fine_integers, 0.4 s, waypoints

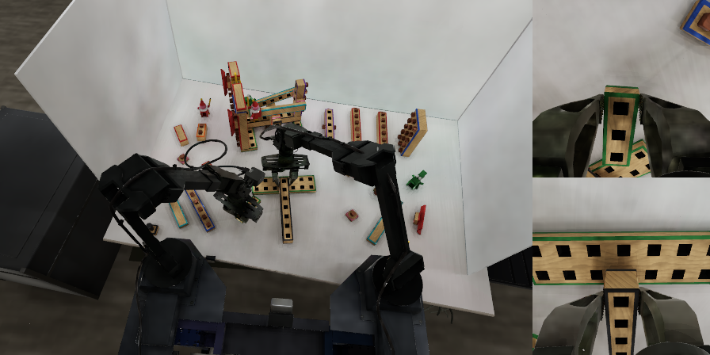R 328 1 54, -23 -3 -97, 11 -99 0, 31. L 189 131 73, -1 -2 -100, 49 87 -2, 32. Camera -197 31 996, 50 3 -87, 7 -100 1
32810,81,5433,31021,1702,-3710,3129,18902,13128,7303,-7903,-30381,330,3180

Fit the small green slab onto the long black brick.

32812,78,5426,31018,1703,-3709,0,18772,13600,5638,-7857,-30186,182,0
